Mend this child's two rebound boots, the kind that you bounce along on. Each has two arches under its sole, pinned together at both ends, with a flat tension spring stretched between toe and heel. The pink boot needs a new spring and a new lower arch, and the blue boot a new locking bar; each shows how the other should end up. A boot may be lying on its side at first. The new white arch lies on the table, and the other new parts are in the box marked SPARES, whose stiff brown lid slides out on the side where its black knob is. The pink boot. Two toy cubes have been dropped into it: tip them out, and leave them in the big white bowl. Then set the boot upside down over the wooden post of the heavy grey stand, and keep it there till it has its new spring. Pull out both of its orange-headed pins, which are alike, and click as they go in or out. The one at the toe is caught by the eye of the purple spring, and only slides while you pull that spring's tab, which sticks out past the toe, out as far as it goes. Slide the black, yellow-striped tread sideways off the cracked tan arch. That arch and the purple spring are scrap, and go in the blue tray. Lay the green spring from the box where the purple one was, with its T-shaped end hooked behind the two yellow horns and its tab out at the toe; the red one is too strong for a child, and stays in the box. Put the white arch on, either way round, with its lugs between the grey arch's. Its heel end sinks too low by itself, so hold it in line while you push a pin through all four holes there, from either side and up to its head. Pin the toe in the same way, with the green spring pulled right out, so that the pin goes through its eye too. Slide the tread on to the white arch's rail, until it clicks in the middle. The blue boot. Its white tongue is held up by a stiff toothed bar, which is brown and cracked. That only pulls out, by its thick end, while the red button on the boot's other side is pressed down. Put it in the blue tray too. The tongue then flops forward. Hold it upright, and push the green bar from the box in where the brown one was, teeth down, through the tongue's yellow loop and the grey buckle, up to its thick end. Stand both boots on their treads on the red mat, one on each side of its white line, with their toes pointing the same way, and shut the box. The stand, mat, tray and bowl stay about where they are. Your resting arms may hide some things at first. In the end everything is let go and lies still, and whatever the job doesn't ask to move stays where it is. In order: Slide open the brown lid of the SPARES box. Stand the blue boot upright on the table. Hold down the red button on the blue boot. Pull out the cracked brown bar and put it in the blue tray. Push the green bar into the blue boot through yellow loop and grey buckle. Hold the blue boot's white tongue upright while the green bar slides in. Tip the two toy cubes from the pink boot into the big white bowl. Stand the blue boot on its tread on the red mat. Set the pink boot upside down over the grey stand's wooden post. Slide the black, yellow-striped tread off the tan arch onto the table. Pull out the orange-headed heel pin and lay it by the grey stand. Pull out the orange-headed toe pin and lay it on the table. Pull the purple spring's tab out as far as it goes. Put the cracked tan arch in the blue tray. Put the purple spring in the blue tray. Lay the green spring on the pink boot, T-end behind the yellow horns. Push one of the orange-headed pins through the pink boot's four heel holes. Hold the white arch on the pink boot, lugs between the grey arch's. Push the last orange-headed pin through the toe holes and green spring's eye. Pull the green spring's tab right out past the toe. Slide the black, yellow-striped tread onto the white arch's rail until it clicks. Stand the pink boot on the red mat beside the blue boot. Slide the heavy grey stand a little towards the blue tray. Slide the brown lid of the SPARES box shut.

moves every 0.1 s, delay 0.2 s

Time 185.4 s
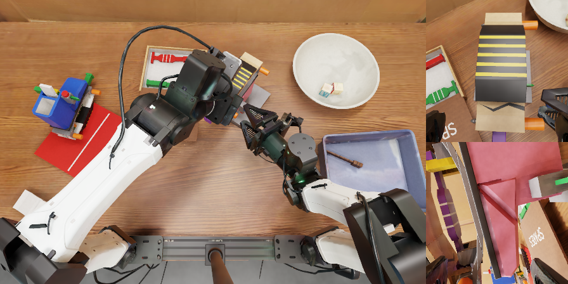C572 R521667324441521578499596474064 L511643329542566563583501444078

L505500509
L505499508
L505500507
L505500506
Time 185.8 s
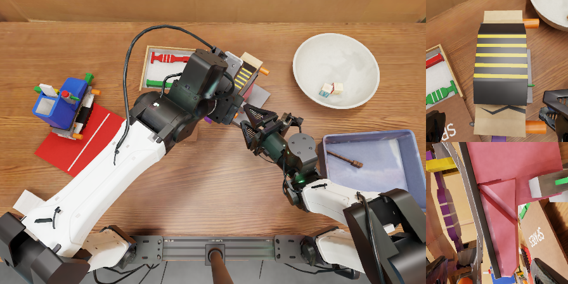C572 R521667324441521578499596474064 L511644330542566563583501444078

L505500506
L505500506
L505501505
L504499504
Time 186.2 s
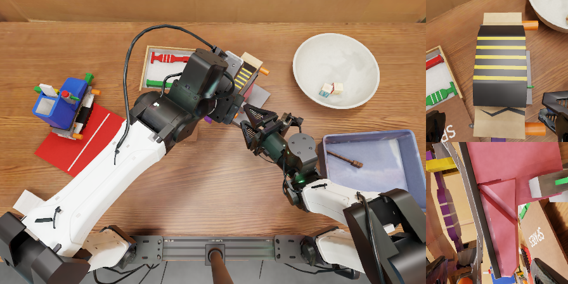C572 R521667324441521578499596474064 L512644330542566563582501443078

L503497503
L502494502
L501495502
L500498501
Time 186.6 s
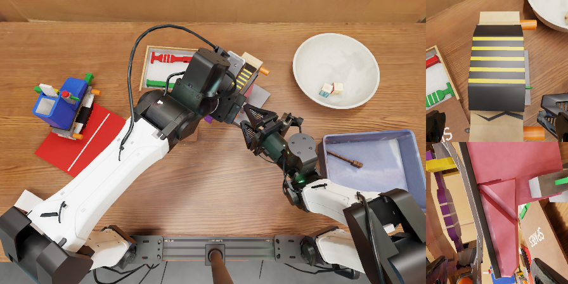C572 R521667324441521578499596474064 L513645331543566562582500443078

hold
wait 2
L499504503
L498508506500500499500
L500514508
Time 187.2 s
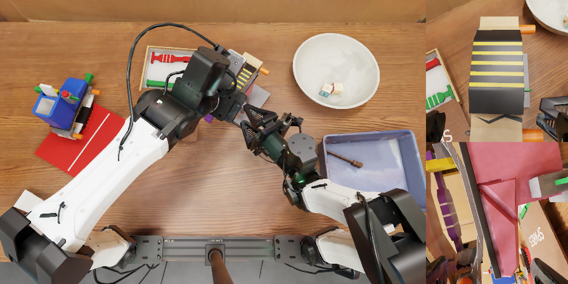C572 R521667324441521578499596474064 L513644331543565562582500443078

L500521508498501500500
L499523504496501501500
L499524502496501502500
L499524502496501503500
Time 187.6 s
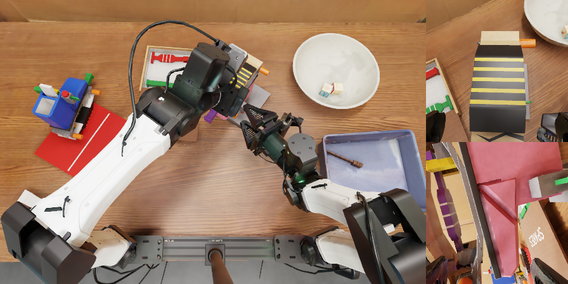C572 R521667324441521578499596474064 L515643335546561564582499443078

L499524502497500503500
L498524502497500503500
L497522501497500503500
L497523501496500503500
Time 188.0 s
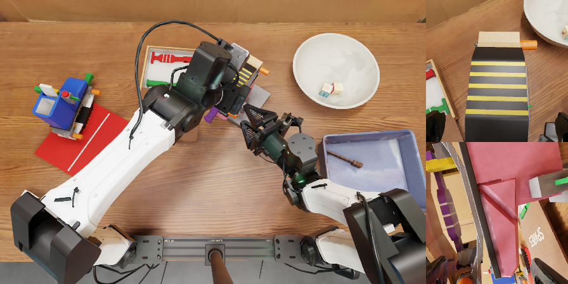C572 R521667324441521578499596474064 L517646337547561564582498442078

L498523502497500503500
L497521501497500503500
L496518499497500503500
L495517497497500503500
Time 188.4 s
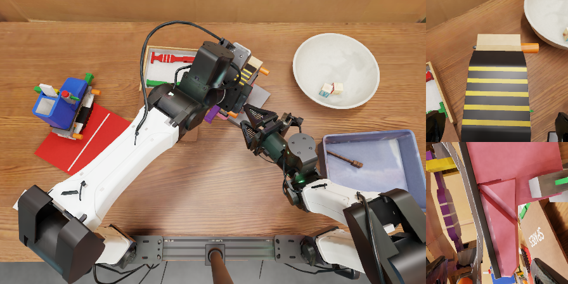C572 R521667324441521578499596474064 L518647339547561564582498442078

L494516497497500503500
L494516497497500503500
L494516497497500503500
L495514497497500503500
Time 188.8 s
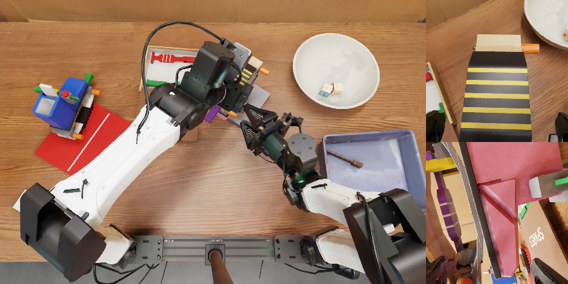C572 R521667324441521578499596474064 L518648339547561564582498442078

L497510498
L498505499
L498504499
L499502499
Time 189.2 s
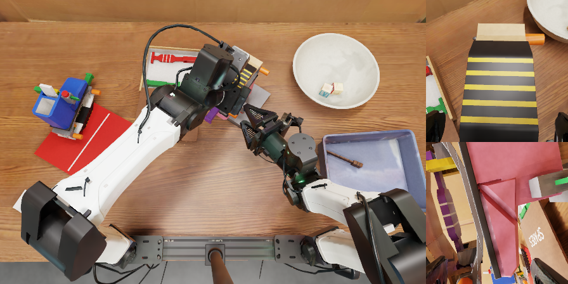C572 R521667324441521578499596474064 L517651339546563563582498442078

L499502499
hold
hold
L500501499500500500460
L500500500500500500460
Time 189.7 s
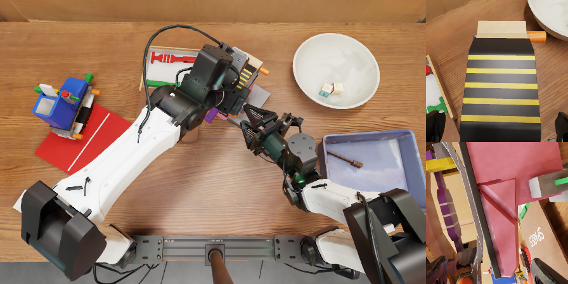C572 R521667324441521578499596474064 L517652338545564562582498442078

L500500500500500500460
L500500500500500500460
L500500500500500500460
L500500500500500500460
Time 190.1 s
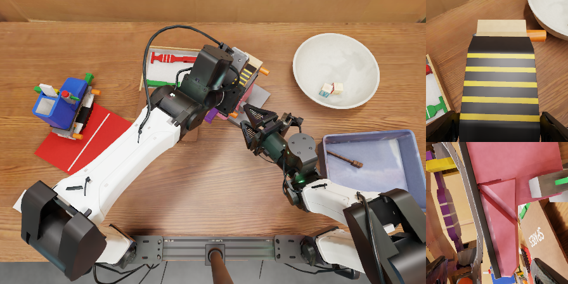C572 R521667324441521578499596474064 L517652338545564562582498442056

L492498506502496502490
L483495512504492504490
L477495515504491504490
L472495519505489505490
L470495519505489506490
L470496519504489506490
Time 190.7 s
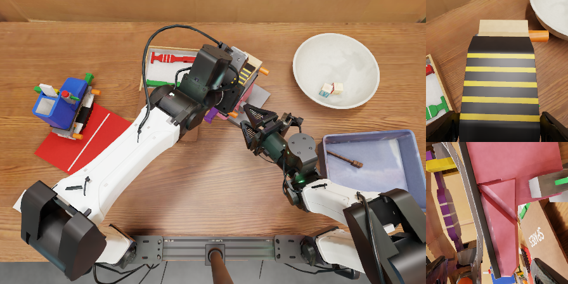C572 R521667324441521578499596474064 L516652339544564563582499443056

L477496515503493504490
L478496515503494503490
L480496513502497503490
L483497512502499502490
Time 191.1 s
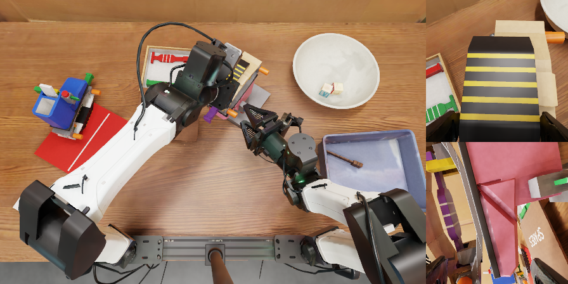C572 R521667324441521578499596474064 L513652341542564565584499446056

L486496511502501501490
L491497508501504500490
L493497508500505499490
L492497509500505499490
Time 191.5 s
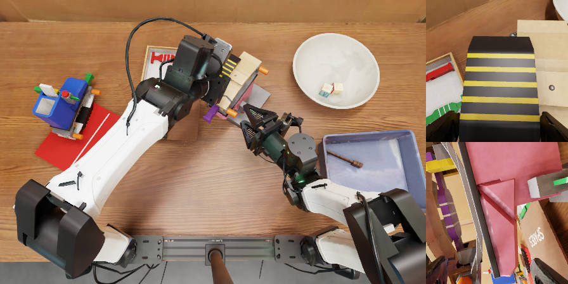C572 R521667324441521578499596474064 L508652345541564565584500446056

L493496508
L491496509
L489496510
L487496511501500501490
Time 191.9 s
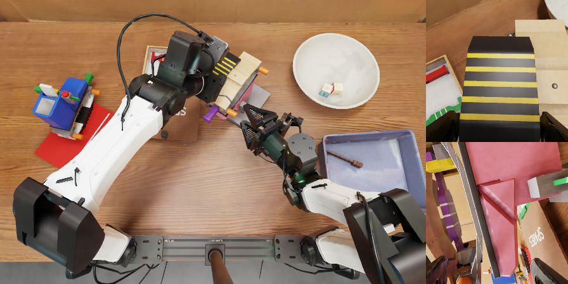C572 R521667324441521578499596474064 L507652345547563562581497441056

L485497511
L484498511501498502490
L485498510501497503490
L486498510501496503490
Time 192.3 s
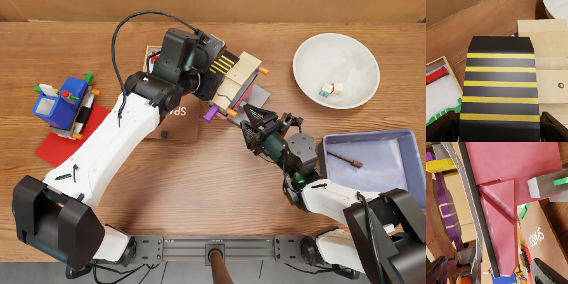C572 R521667324441521578499596474064 L506652346549563560579495439056

L486498510502496504490
L487497509502496504490
L488498508502496503490
L491497507502496503490
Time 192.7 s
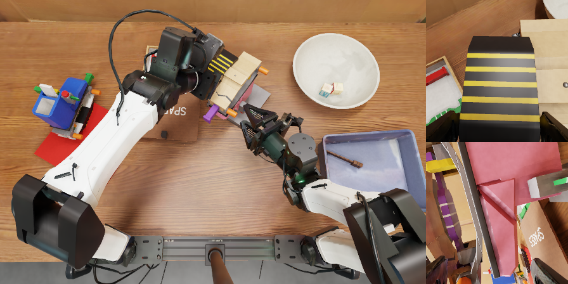C572 R521667324441521578499596474064 L505652347550563560579495439056

L494496506502497502490
L499494504
L502492503
L502492502
